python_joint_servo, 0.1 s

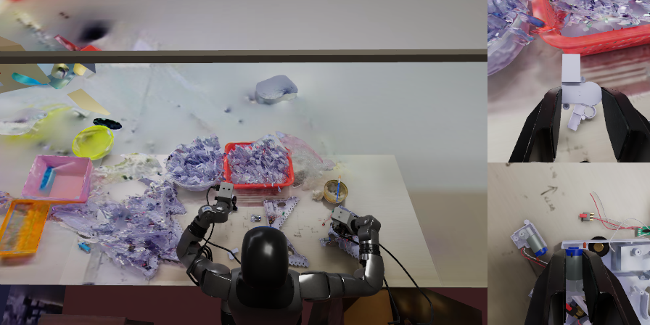R joints -20 -70 4 15 14 14 78, 250 -293 64, 20 42 -88, 89 -45 0, 11. L joints -47 51 -13 -16 -106 63 66, 345 133 112, 72 -13 -68, -16 -99 2, 32. Camera -120 45 1102, 54 3 -84, 5 -100 -1
right.servo_j([-0.354, -1.225, 0.078, 0.270, 0.248, 0.253, 1.359])
right.gripper.move(0.011)
left.servo_j([-0.818, 0.882, -0.230, -0.271, -1.846, 1.099, 1.152])
left.gripper.move(0.032)

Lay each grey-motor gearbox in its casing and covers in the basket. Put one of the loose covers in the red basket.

right.servo_j([-0.398, -1.216, 0.102, 0.349, 0.233, 0.208, 1.387])
right.gripper.move(0.000)
left.servo_j([-0.883, 0.823, -0.219, -0.187, -1.764, 1.150, 1.126])
left.gripper.move(0.000)
